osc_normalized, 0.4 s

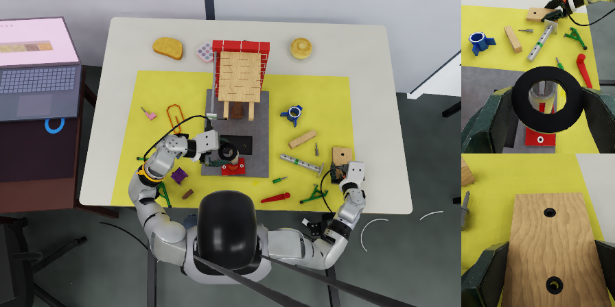R 266 -396 17, 86 -7 -51, -8 -100 1, 66. L 255 1 197, 7 -87 -49, -100 -7 0, 54. Camera -5 0 1024, 30 -1 -96, 0 -100 1

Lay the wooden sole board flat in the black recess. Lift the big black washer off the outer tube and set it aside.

[0.034, 0.139, 0.267, -0.003, 0.004, 0.168, 0.35, -0.123, 0.155, -0.121, -0.003, -0.008, 0.036, 0.69]
